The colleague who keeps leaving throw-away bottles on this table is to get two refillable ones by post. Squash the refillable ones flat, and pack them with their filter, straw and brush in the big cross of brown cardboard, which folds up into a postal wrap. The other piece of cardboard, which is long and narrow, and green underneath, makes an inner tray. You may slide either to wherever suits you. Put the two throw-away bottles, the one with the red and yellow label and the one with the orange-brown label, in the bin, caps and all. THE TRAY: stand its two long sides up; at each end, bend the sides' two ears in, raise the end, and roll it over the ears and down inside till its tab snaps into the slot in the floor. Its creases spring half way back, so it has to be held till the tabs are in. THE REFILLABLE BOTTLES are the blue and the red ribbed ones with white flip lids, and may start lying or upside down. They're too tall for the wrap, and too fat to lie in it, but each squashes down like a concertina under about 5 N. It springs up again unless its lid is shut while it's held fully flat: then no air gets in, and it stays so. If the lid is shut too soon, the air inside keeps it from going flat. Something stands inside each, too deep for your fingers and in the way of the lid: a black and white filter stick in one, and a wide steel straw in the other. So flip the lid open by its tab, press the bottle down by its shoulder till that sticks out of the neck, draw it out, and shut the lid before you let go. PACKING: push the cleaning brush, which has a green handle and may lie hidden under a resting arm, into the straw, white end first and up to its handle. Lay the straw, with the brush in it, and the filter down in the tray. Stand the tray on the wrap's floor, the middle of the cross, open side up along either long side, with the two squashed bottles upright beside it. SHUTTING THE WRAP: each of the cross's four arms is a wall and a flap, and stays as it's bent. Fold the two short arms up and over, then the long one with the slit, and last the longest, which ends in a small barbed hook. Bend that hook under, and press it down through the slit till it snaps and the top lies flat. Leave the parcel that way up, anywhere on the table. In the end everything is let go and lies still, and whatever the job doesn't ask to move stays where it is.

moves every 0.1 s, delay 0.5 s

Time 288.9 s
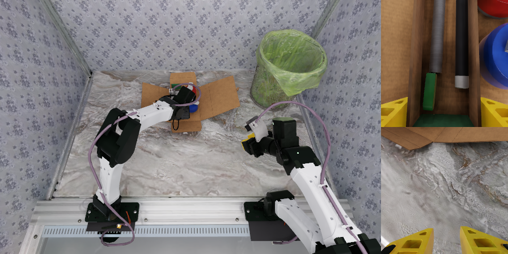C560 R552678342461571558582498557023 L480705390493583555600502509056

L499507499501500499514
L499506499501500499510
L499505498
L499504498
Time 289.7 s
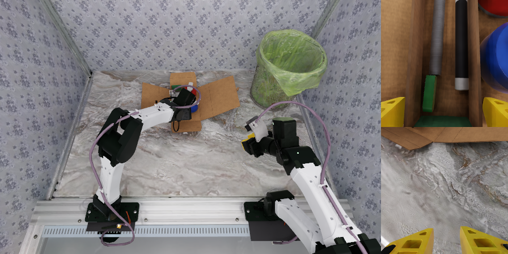C560 R552678342461571558582498557023 L481708391494583556600501510069

hold
L501480494499501501500
L501461490499503502500
L503457485499509506500
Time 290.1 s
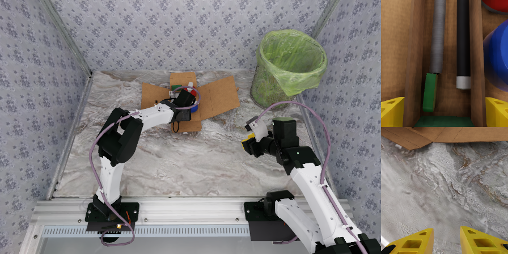C560 R552678342461571558582498557023 L480708391494583556600501510069

L505451485500514510500
L509452484500519513492
L511457482500523516492
L508464479499524518493
L506466478499524519500
L505465478499524519495
L506464477500525519500
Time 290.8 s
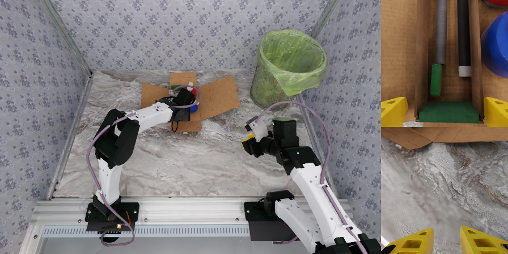C560 R552678342461571558582498557023 L481702387492584554600508502065

L507464476500525518494
L508464476501525517500
L508468475501525517494
L507472474501525518500
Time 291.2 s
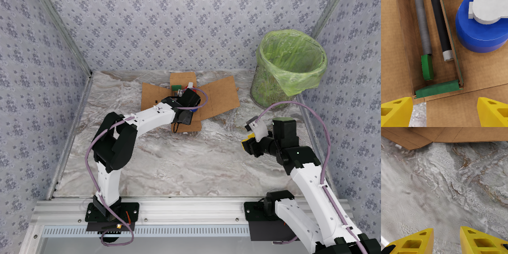C560 R552678342461571558582498557023 L483698382491584554595523479057

L505478473501525519495
L502483472501525519500
L500489472501525520494
L500491474501525520495
